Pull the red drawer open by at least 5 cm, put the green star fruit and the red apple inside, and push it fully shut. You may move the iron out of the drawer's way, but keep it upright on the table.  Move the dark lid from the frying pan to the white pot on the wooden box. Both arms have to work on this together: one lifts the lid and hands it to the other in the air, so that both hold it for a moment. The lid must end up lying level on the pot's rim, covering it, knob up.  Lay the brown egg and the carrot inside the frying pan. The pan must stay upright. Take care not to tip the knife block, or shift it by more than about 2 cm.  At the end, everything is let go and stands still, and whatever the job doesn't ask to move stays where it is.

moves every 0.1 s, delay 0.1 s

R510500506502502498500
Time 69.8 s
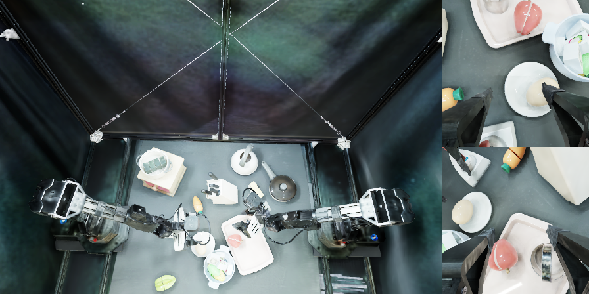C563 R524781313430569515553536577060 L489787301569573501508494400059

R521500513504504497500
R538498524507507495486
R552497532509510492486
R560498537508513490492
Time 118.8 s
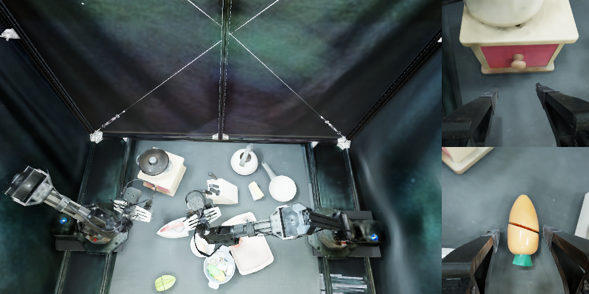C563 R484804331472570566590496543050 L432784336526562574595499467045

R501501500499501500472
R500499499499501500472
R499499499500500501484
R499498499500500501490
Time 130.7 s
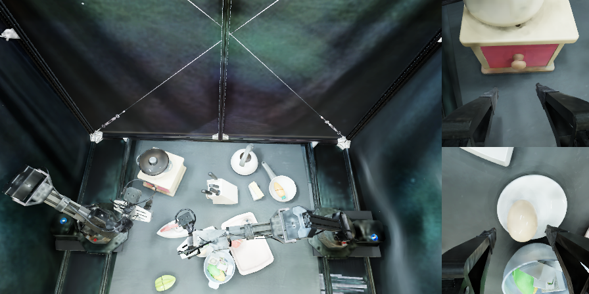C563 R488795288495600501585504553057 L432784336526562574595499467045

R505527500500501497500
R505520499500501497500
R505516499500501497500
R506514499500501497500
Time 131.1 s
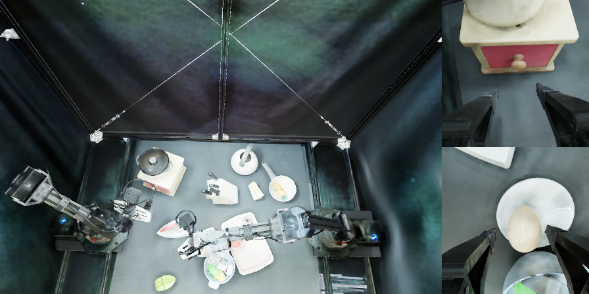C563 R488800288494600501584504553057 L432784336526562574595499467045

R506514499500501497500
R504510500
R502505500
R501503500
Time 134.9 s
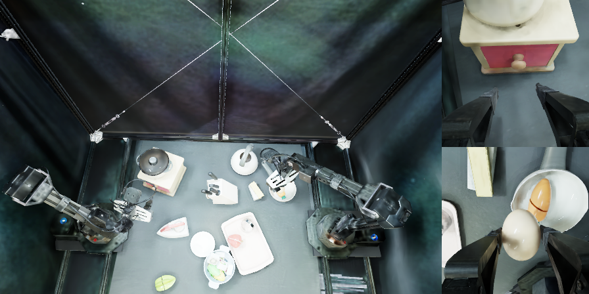C563 R570784348491599488584514552041 L432784336526562574595499467045

R534512515497511502490
R517509504497505501490
R508507499498503500490
R503506497
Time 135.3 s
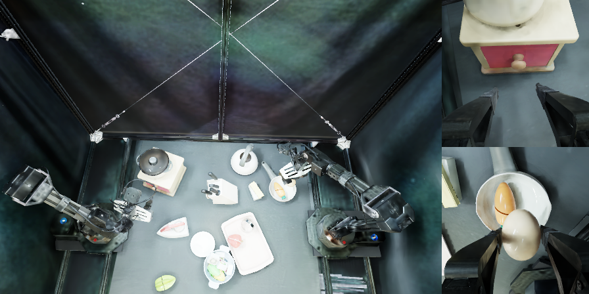C563 R580785354486598489590517541041 L432784336526562574595499467045

R502506496
R502506496
R502506496
R502505497
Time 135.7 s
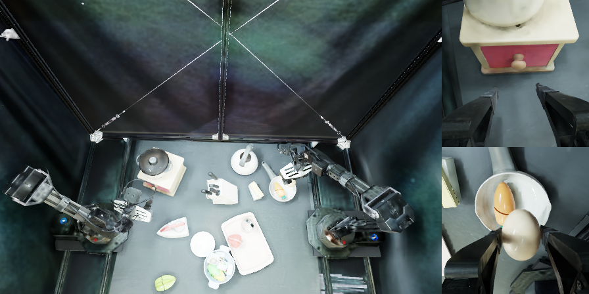C563 R580786354486598489590517541041 L432784336526562574595499467045

R501503498
R501502499
hold
hold
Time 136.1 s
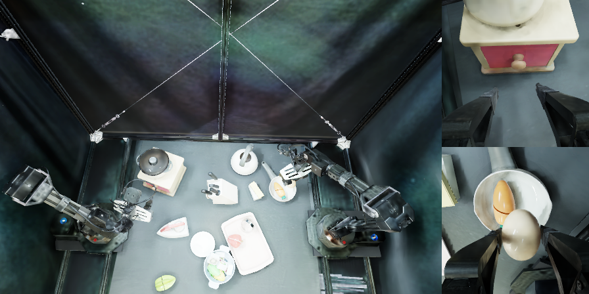C563 R581787353486598488590517540041 L432784336526562574595499467045

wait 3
R500508500498508499490
R499516500497517497490
R500525499496518497490
R500529499497514497490
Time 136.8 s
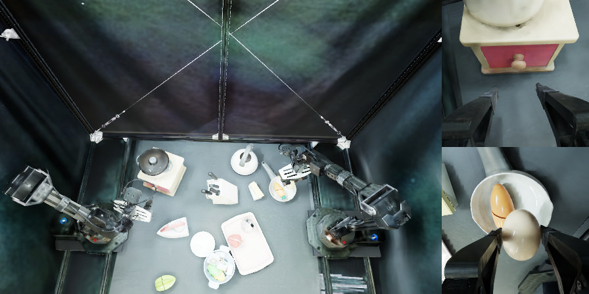C563 R580791353487598486594517530041 L432784336526562574595499467045

R500523499499507499490
R500515500500503499490
R500507500
R500503499
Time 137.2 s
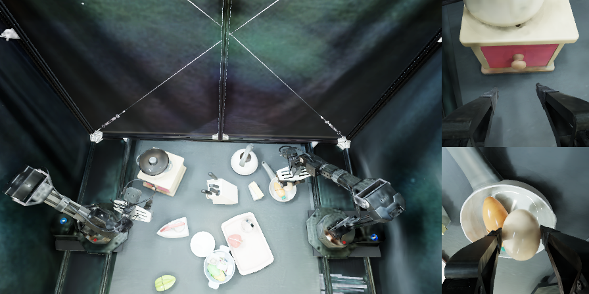C563 R580798354487598486596516521041 L432784336526562574595499467045

hold
hold
R501501499499501500514
R500501499499500500509
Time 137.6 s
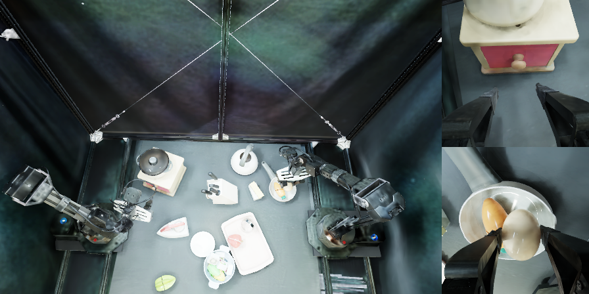C563 R580798354487598486597515521042 L432784336526562574595499467045

R500500499500500500505
hold
hold
hold
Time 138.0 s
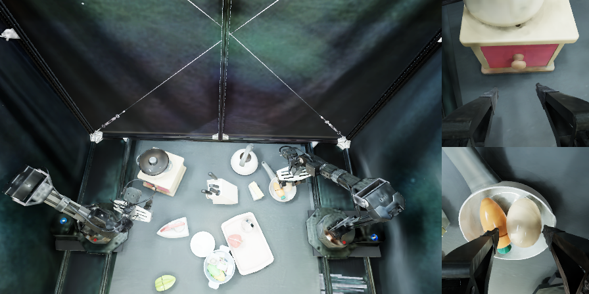C563 R581798354487598486597516520050 L432784336526562574595499467045

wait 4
R500492500 L503503505
R500483500 L506507509
R502468498499499500500 L510513519500501500500
R504457498 L513519526
R515457486498496499500 L512520525
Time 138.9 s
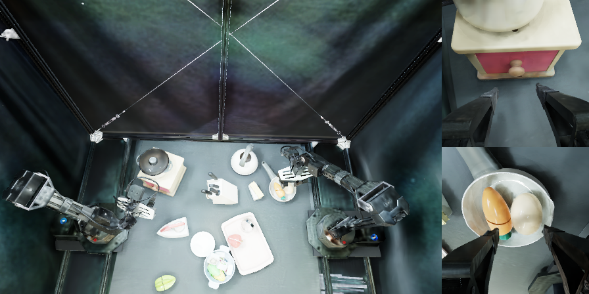C563 R582792351488598484597515521050 L435787340526562574594499467045

R526461475495494497500 L509519522
R536467465493493497500 L506513514
R542471458492492497500 L503509509
R544474455493494498500 L501504504
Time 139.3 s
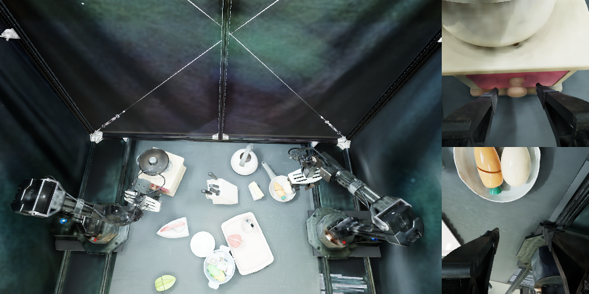C563 R591779341493597477595514527050 L438793348526562574594500467045

R544475453494496499500 L500502501
R544476454500501501500
R543477455505506503500
R533483465509510503500
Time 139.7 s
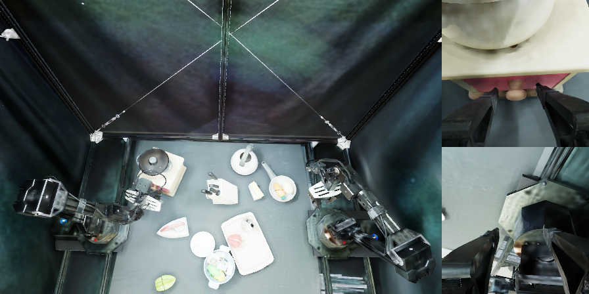C563 R606770324493596474594515530050 L439794348526562574594500466045

R523488476511513503500
R511494488507508502500
R505497496503504501500
L499500500500501499466
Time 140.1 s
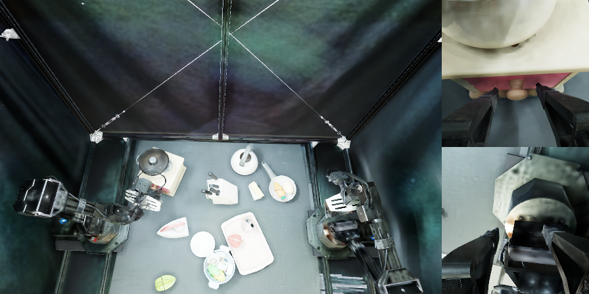C563 R614766315487598486597515520050 L438794348526562574594500466045

L500499500500501499466
L500499500500500499479
L501499500500500499490
L501499500500500499490
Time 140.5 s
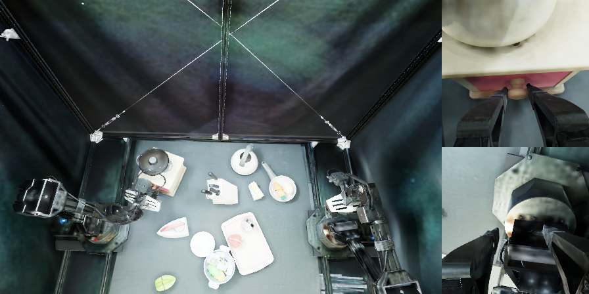C563 R614766315487598487597515521050 L438794348527562574594500466022

L501499500500500500490
hold
hold
hold
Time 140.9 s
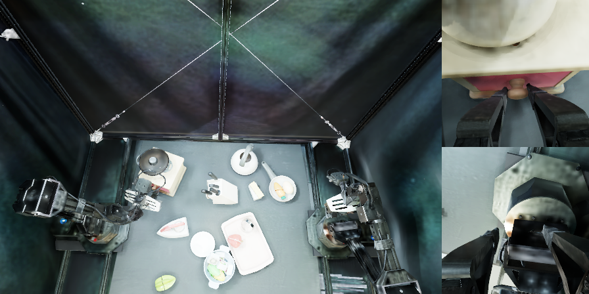C563 R614766315487598486597516520050 L438794348527562573594500466022

hold
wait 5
L498500493
L496500487
L490500476
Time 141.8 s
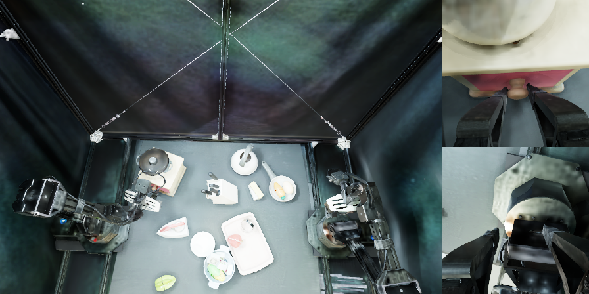C563 R614766315487598486597516520050 L438794347527562573594500466022

L487500467
L484500463
L483500462
L485501465
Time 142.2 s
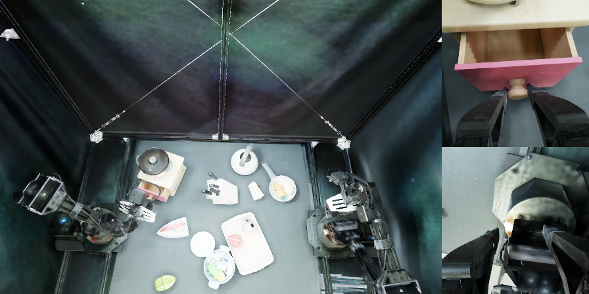C563 R614766315487598486597516520050 L434794336527563573594499467022

L486501469
L490501479
L494501485
L497501493
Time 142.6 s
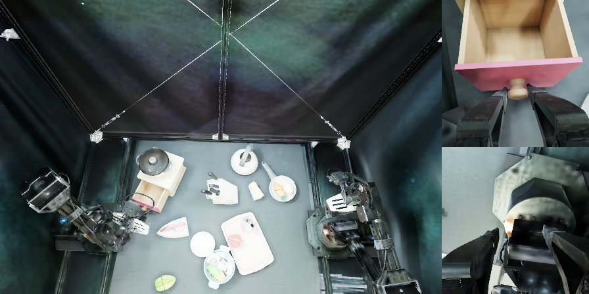C563 R614766315487598486597516520050 L430794326527563573594500466022

L498501497
hold
hold
hold
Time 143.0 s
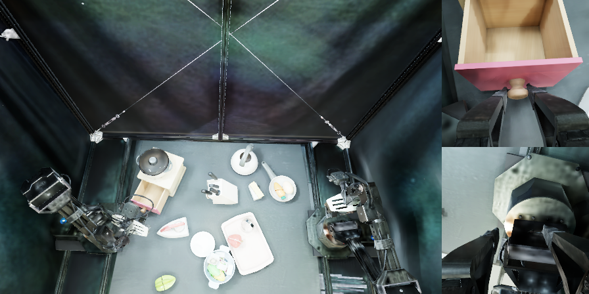C563 R614766315487598486597516520050 L430794324527563573594500466022

hold
L500500500501500500520
L500500500501500500520
L500500500500500500513
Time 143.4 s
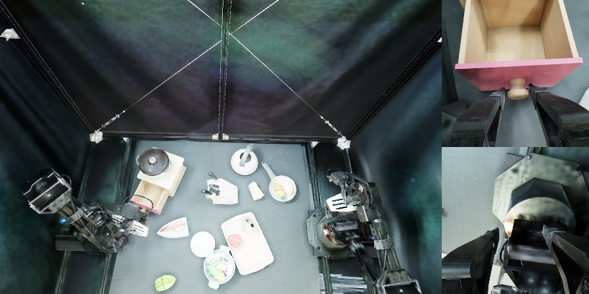C563 R614766315487598486597516520050 L429794324527562573594499466033

hold
hold
hold
hold
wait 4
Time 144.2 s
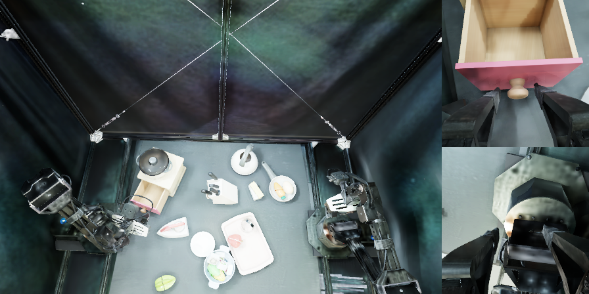C563 R614766315487598486597515520050 L429794324527563573594499467040

L497493495500502500500
L495486489500504499500
L499481471498511500500
L504479458496516501500
L514487442496524503520
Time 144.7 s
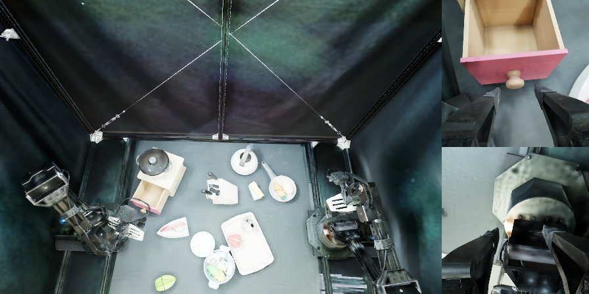C563 R614766315487598486597515520050 L429789318533564570591498459040

L521495433497528505520
L526501427498528506511
L529502425497526506500
L530502424497524505500
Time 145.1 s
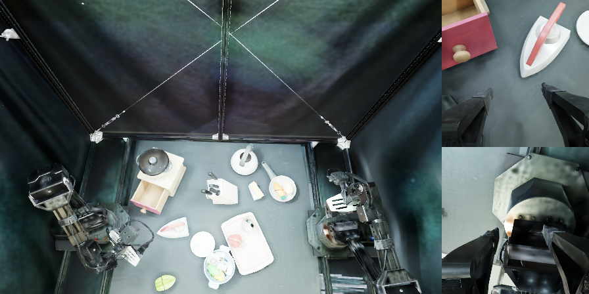C563 R614766315487598486597515520050 L436788296549569554573502432059

L530502423496523504500
L529502422495522503500
L529502423495521502500
L523501438496517501500
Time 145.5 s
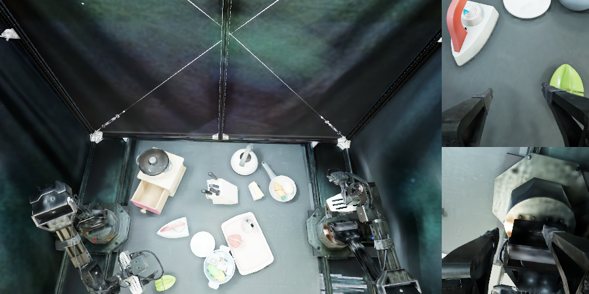C563 R614766315487598486597515520050 L447789270557574537552502414059

L518499453497513500500
L510498473498507499500
L505498486498504499500
L502497492
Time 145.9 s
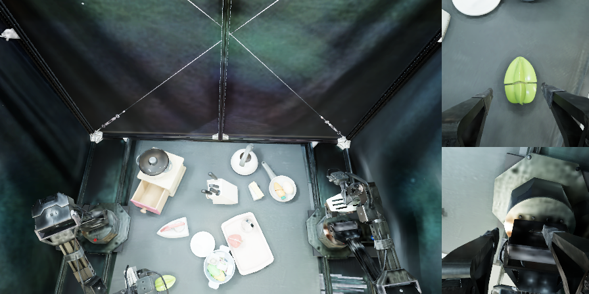C563 R614766315487598486597515520050 L452790257561575527540501408059

L502496494
L502496495
L502496495
L501497496
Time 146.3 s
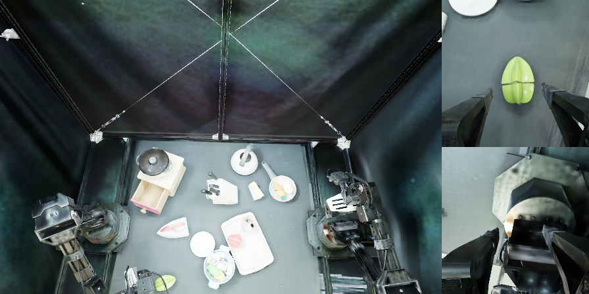C563 R614766315487598486597515520050 L453790256561575526539500408059

L500497497
L500498498
hold
hold
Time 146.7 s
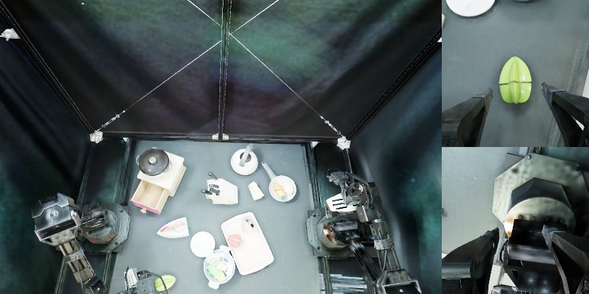C563 R614766315487598486597515520050 L453789255561575525539500408059

hold
L502505501
L503511502500502500500
L505523504500503500500
L506534508502503501500
L506535511
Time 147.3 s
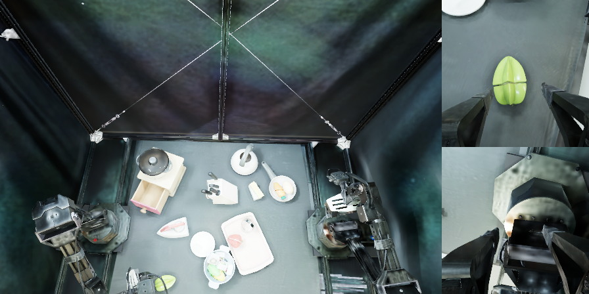C563 R614766315487598486597515520050 L454793254563574521534498406059

L505533511
L503525510
L502518509
L500515509
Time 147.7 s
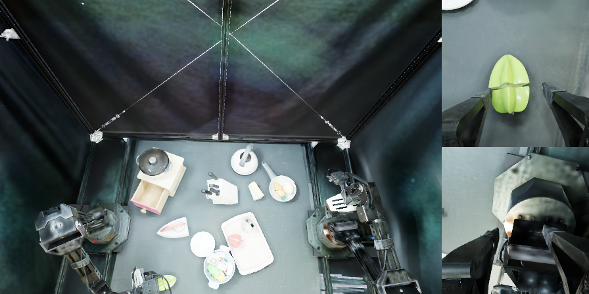C563 R614766315487598486597515520050 L456799254565573521532498405060

L499516509501498503500
L498515509501498503500
L498515509501497503500
L498515509501497503500
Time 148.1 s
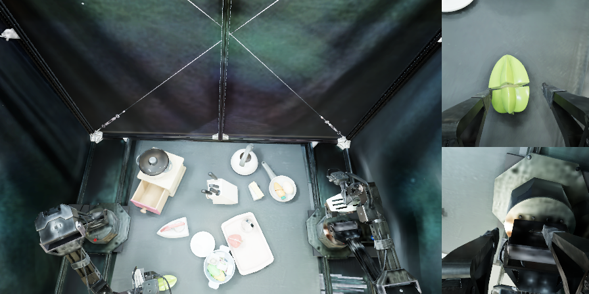C563 R614766315487598486597515520050 L457799254565573520532498405060

L498515509501497503500
L498515510501497503500
L498515509501497503500
L498515510501497503500
L498516510501497503500
L498515509501497503476
L498515509501497503476
L496515510501497504485
L496513510501497503494
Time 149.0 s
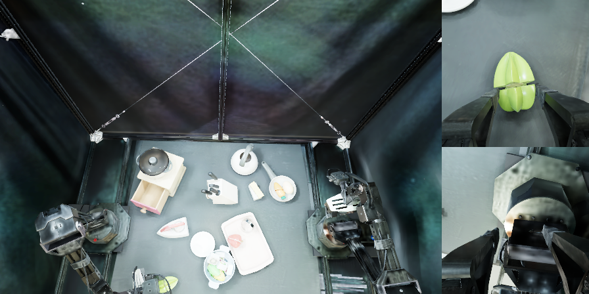C563 R614766315487598486597515520050 L457799254566573520532498405042

L496513510501497503494
L496513509501497503494
L496513509501497503504
L496513509501497503500
L496513509501497503500
L496513509501497503500
L496513509501497503500
L496513509501497503500
L496513509501497503500
L496513509501497503500
L496513509501497503500
L496513509501498503500
L496513509501498503500
L496513509501497503500
L496513509501497504500
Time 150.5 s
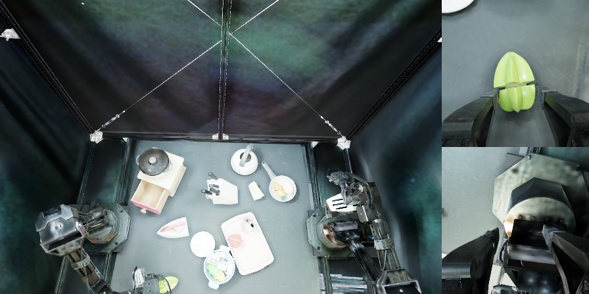C563 R614766315487598486597515520050 L457800254566573520532498405042

L497510507501498503514
L498507506501498502500
L499503504501499501513
L500498502501499499506
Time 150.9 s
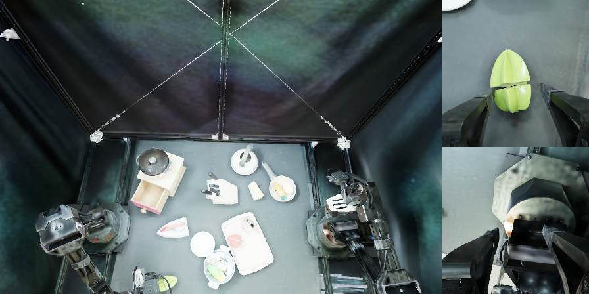C563 R614766315487598486597515520050 L457800254565573520532497405056

L500498502
L500498502
L497489501
L495480501
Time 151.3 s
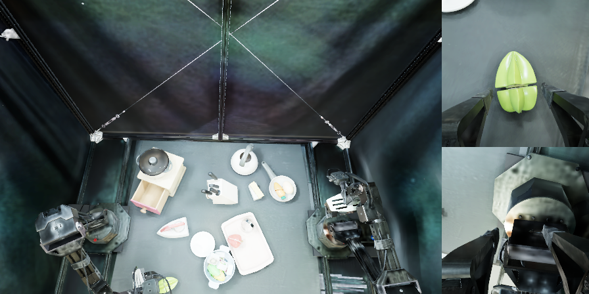C563 R614766315487598486597515520050 L457799254565573521532498405059

L492474502500499501500
L490473504500498502500
L491480504500497503500
L492487504500497503500
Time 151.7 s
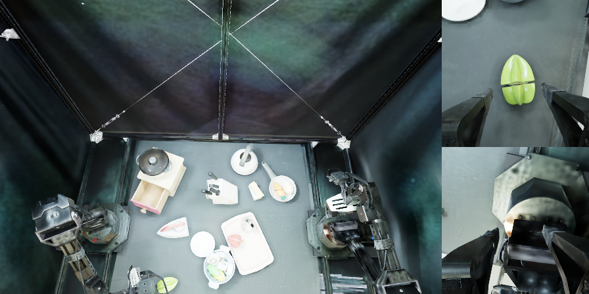C563 R614766315487598486597515520050 L454791255565573521532499405059

L495494503
L497498502
hold
hold
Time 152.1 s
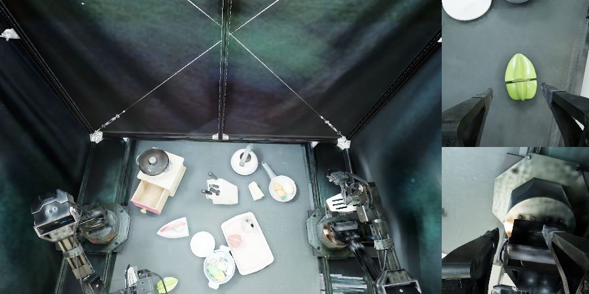C563 R614766315487598486597515520050 L453788256563575522534499406059

hold
L504506499500498500500
L508512497
L511521497
L512528500500497500500
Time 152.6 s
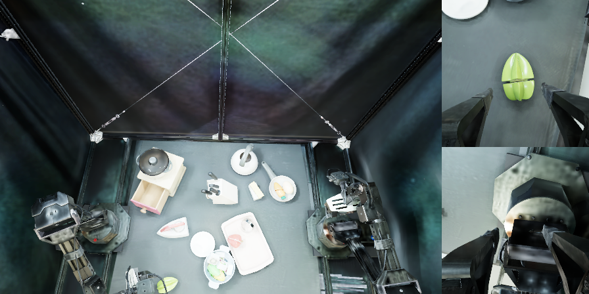C563 R614766315487598486597515520050 L454790254563575522534499406059

L511532503501497500500
L510533505
L507526505
L504519506
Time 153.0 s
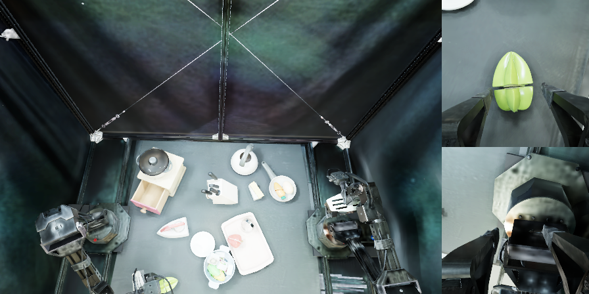C563 R614766315487598486597515520050 L457799253563574523536499407059

L501512507
L499512507
L498511506
L498511506
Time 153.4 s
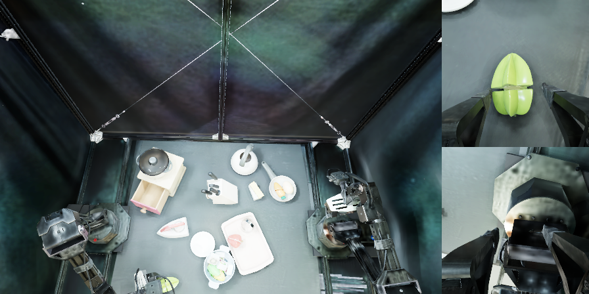C563 R614766315487598486597515520050 L459801254564573523535499407060

L497510504
L497509505
L497508504
L498507506
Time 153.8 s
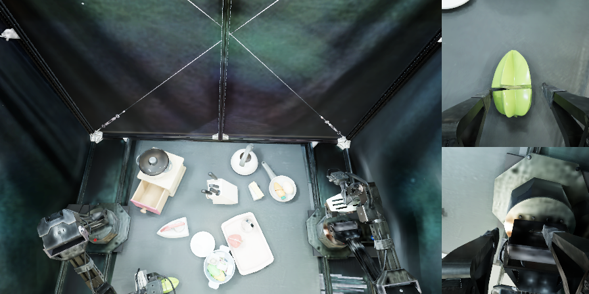C563 R614766315487598486597515520050 L459802254563574523536499407060

L499505506
L499502504
L500501503500499500476
L500500502500499500476
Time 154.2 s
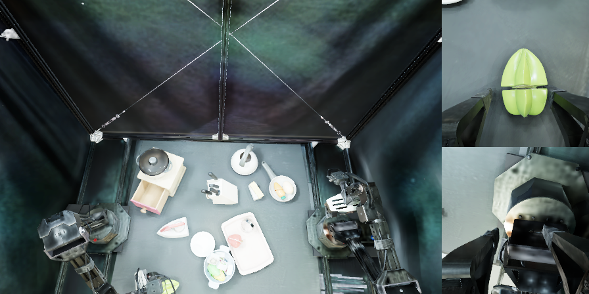C563 R614766315487598486597515520050 L458803255562575524536500407055

L501500501500500500487
L501500500500500500491
L501500501500500500491
L500500500500500500491
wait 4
L500491500
L500481500
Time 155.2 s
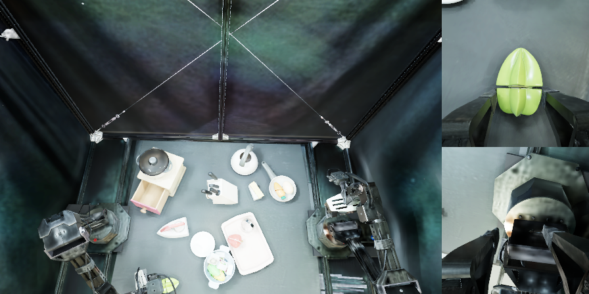C563 R614766315487598486597515520050 L458803255562575524537500407045

L500469504503503502490
L500461505504506504490
L498467513509511509490
L496475519513516512490
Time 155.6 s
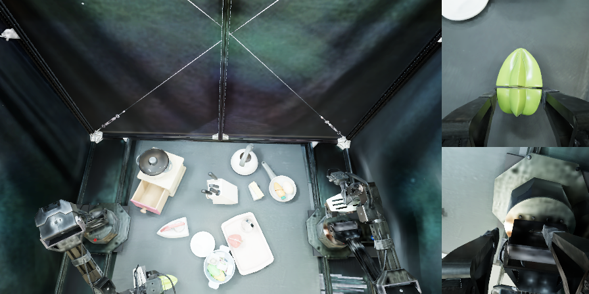C563 R614766315487598486597515520050 L457795258559576526530509405045

L494482525514519515490
L492486528515521517490
L492487530513521517490
L492488530512521517490
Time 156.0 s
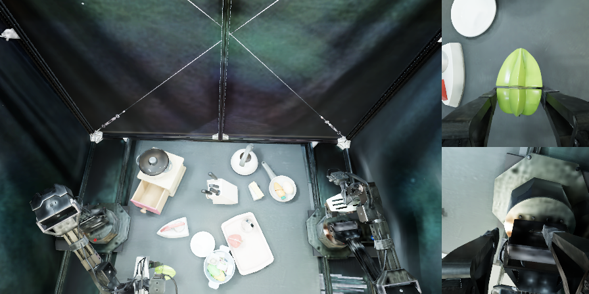C563 R614766315487598486597515520050 L455789268551582528501532405045

L492488529510521517490
L492489529509521516490
L492489529506522515490
L492489528505522515490
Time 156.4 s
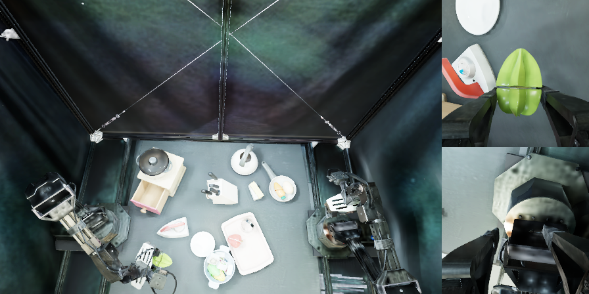C563 R614766315487598486597515520050 L452785280540588527466542416045

L492489529503522514490
L492489528501521513490
L493489528500520510490
L493489528499520509490
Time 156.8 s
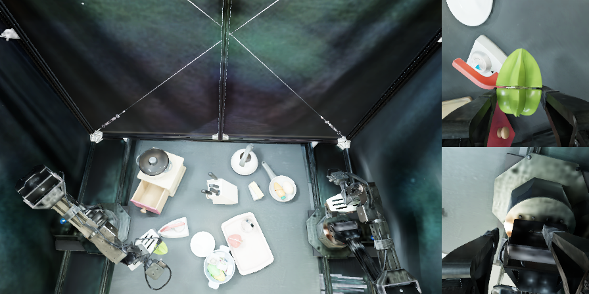C563 R614766315487598486597515520050 L450782291531592523436538433045

L493490527499520507490
L494490527498519506490
L493490527498519504490
L494489528497518502490
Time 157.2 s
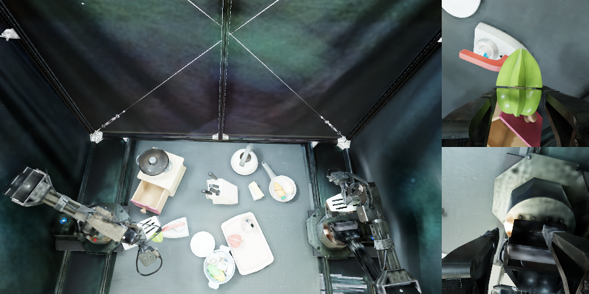C563 R614766315487598486597515520050 L447778303527595516417531453046

L494489528498517501490
L495490528498516500490
L495490527499516498490
L495490528500515497490
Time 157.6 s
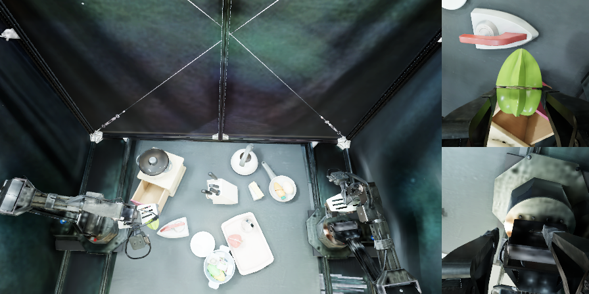C563 R614766315487598486597515520050 L444774314528595510408530475046

L496489528501515496490
L496490528502515496490
L496490528503514496490
L497489528504514495490
